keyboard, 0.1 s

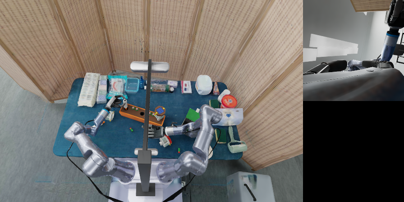R -20 1101 476, -81 -48 33, -45 88 18, 28, tips -11 100 117, -23 130 134, -28 82 85, -45 82 78, -63 85 73. L -166 1152 690, 100 -2 8, -8 -3 100, 26, tips -5 93 119, 14 121 147, 16 84 79, 34 89 74, 51 88 66. Camera 1331, 2 85 52, 100 -3 0

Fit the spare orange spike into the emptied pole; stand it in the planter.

R> f1 s1 z4 L> f4 x26
